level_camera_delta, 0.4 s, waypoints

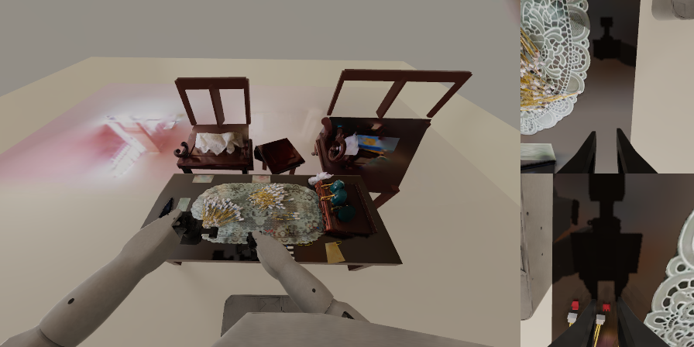R -12 901 206, 1 100 1, -15 0 99, 18. L -277 740 220, 0 100 -1, -3 -1 -100, 17. Base. Camera 914, 0 78 63, 100 0 0

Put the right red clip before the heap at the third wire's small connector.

R500492497498500500502 L500500500500500500501 B500500500
